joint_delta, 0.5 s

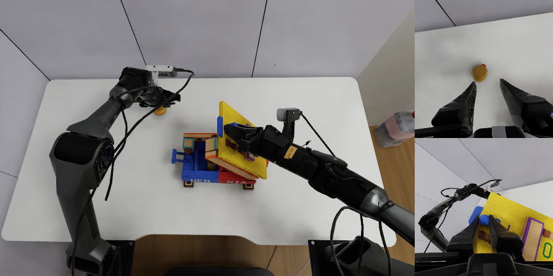R joints 35 72 -38 -53 -23 95, 277 -32 295, 56 79 -25, 40 -53 -75, 21. L joints -13 124 -96 0 50 -10, 479 197 82, 26 -6 -97, -6 -100 4, 51. Camera 12 8 854, 40 3 -92, 0 -100 -4

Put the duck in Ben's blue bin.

R504500499504513501479 L508529454525521498501
